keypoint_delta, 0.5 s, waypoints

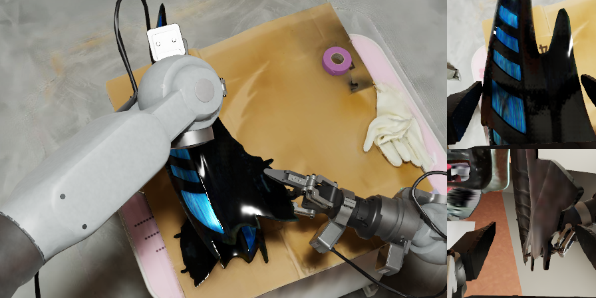R 57 1012 439, -93 -27 24, 24 -96 -16, 77. L -71 984 563, -7 88 46, 98 -3 21, 91. Camera 1271, 0 90 43, 100 0 0

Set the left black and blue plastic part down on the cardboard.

R501501500517429488482570511 L500500500489501498510500502
